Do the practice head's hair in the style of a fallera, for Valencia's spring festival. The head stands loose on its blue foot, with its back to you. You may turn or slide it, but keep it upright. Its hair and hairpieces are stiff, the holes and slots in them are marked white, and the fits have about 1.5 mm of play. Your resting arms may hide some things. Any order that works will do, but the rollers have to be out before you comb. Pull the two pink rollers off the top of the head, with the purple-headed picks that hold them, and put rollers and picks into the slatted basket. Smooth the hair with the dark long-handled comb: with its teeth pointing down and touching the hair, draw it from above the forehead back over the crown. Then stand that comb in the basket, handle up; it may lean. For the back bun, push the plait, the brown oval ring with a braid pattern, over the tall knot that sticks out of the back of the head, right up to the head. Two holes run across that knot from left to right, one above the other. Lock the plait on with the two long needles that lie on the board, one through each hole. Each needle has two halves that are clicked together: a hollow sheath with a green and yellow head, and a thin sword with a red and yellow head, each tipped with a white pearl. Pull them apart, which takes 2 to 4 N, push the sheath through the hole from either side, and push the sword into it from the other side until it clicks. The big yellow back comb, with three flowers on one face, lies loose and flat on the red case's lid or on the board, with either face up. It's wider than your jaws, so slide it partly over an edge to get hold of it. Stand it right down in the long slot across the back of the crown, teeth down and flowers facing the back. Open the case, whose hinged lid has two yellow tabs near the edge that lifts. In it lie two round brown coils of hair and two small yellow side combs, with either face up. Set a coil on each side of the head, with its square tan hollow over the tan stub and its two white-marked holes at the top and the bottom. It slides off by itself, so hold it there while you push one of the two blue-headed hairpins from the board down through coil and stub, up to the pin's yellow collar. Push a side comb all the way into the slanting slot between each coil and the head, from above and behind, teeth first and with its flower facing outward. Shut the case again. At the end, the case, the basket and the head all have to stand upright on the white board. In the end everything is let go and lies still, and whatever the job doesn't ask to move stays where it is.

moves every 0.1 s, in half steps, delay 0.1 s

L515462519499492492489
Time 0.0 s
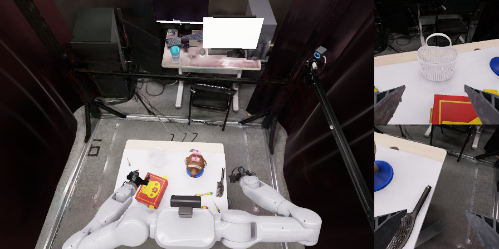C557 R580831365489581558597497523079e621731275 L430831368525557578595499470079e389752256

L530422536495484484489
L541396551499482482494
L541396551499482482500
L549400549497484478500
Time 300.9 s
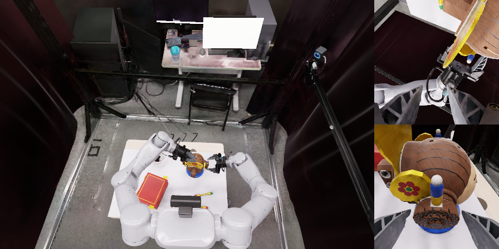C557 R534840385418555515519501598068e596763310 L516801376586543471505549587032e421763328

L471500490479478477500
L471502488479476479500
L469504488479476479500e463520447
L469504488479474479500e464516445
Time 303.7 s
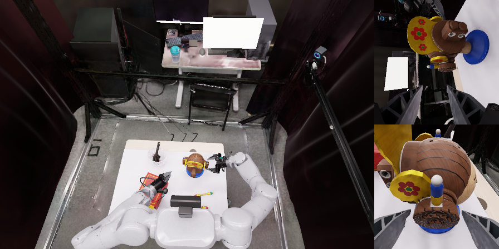C557 R534840385418555515519501598068e596763310 L474820363559533574486594469032e392761262

L492512499490494501500
L494508500492494499500
L492512499492492499500
L494512500492494499500
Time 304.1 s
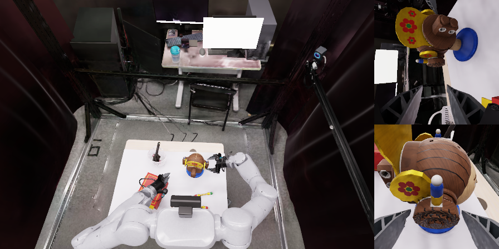C557 R534840385418555515519501598068e596763310 L472824362554540574488591460032e392761261

L494510500492494499500
L494506500494494502500
L496504500494496500500
L496506500494496500500
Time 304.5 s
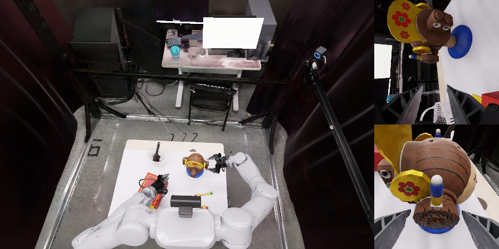C557 R534840385418555515519501598068e596763310 L470827361551545573489588453032e393762260

L496506500496496500500
L498502502
hold
hold
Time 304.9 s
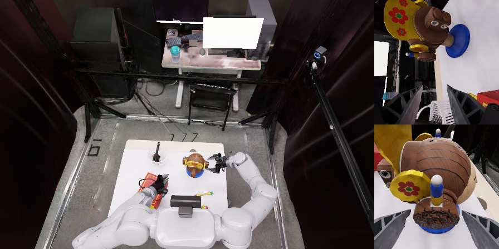C557 R534840385418555515519501598068e596763310 L470828361550547573490587452032e393762260

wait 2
R520486497
R539474493
R543478491500498500511
R533490488500496500511
R527496488500496500506
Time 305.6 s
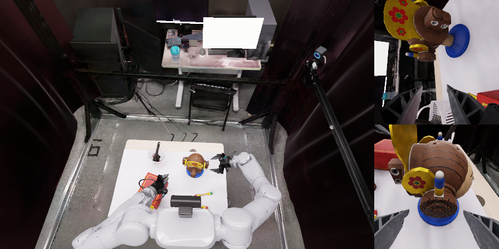C557 R540837383418556514517501598075e599761308 L470828361550547573490587451032e393762260

R529498488
R529498488500498500500
R527500486500496502500
R519500491
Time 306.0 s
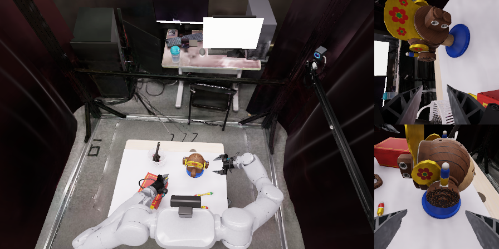C557 R545836380418556512515500599078e601760307 L470828361550547573490587452032e393762260

R509506485500496500500
R504508476500492500500
R502512470500490500500
R502514470500490500500
